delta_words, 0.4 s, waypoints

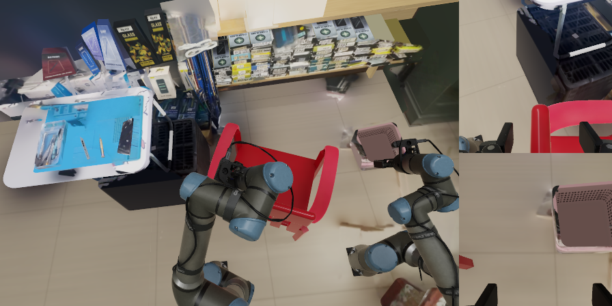R 579 1099 453, -3 89 46, 99 -1 10, 88. L -114 833 280, -58 78 23, 30 -6 95, 66. Camera 1516, -8 90 43, 100 9 0

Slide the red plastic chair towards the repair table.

L right 8 down 6 near 4 tipleft 1 close 1
